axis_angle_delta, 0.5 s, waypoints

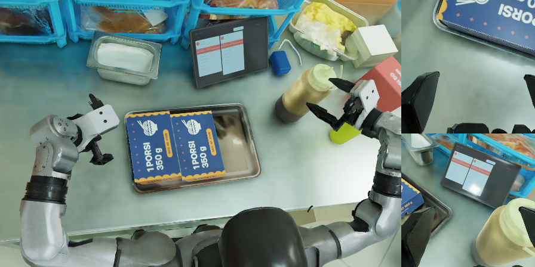R 339 -248 236, 71 57 -42, 67 -73 16, 81. L 270 233 100, 21 -48 -85, -91 -41 1, 81. Camera -3 194 849, 36 -23 -91, -7 -97 22

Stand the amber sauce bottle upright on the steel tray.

right position: 2.8 -6.2 0.0; rotation: 0.62 0.13 -0.77 16.4; gripper: 8.1
left position: 0.0 0.0 0.0; rotation: 0.06 0.49 -0.87 0.1; gripper: 8.1
